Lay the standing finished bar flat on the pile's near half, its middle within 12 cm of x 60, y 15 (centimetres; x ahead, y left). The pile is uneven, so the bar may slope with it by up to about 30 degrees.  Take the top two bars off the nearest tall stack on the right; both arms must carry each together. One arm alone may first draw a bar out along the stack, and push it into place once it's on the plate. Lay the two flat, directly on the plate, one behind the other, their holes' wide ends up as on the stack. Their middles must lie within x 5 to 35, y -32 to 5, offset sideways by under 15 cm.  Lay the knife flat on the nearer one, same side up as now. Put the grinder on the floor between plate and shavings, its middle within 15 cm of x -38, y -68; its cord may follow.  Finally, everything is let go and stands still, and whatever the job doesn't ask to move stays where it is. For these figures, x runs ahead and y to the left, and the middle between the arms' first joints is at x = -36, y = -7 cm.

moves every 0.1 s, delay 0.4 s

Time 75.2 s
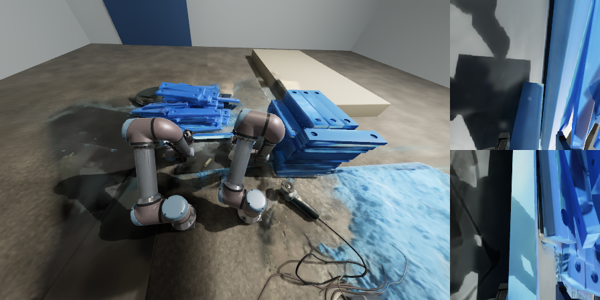C550 R523712472462555574495419558048 L438714465560545567495419559048

R502499478496500500500 L503494479
R502494477496500500500 L502490478497500499500
R502493477496499500500 L502488478497500499500
R502492476496499500500 L502488477496500499500
R501492477496499500500 L502488478496500499500
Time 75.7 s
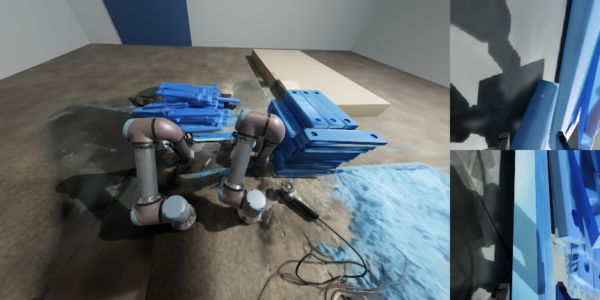C550 R523715467462556573495419559048 L438716460559545566495420560048

R510476472492500498539 L510474476495502500500
R518461468488501497539 L519458474494504501500
R533448465487502495539 L535445476498508504500
R545441462487503493539 L548437479503511505500
R554437461488504492532 L557434482507513507500
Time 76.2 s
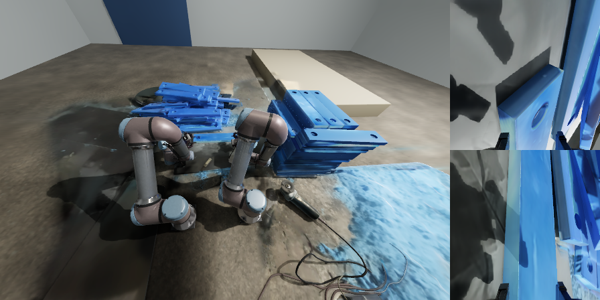C550 R524711459462560570494423563048 L439712453560548564494423563048

R543452469491503494517 L546449487507511505500
R546451469492503494500 L549448488508512506500
R548450470492503494500 L551447488509512506500
R554444468492504493500 L557441487511514507500
R559439466492504492500 L562436487512515507500
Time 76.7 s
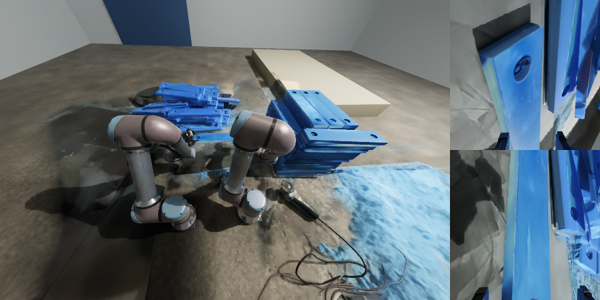C550 R537694449469571563491431572087 L452694448564549559505421561048

R546452473493503494500 L548450489509512506500
R547451472493503493500 L550449489509512506500
R549449471493503493500 L551447489510512506500
R555443469492503492500 L557441488511514507500
R559438466492504492500 L562436487512515507500
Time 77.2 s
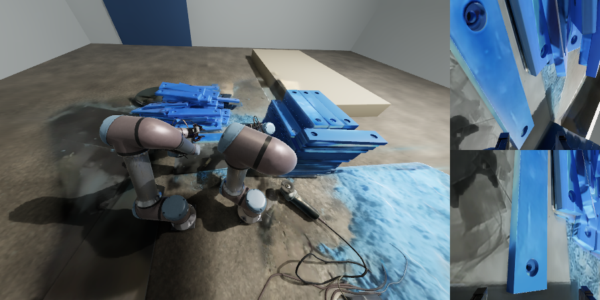C550 R551680442476577559490437577087 L467679445568548555517416552048

R546452473493503494500 L548449490510512506500
R547450472493503494500 L550447489510512506500
R550449471495503494500 L551447489510513504500
R556445468497504494500 L556442487511514503500
R562441466502505495500 L559439485511516500500
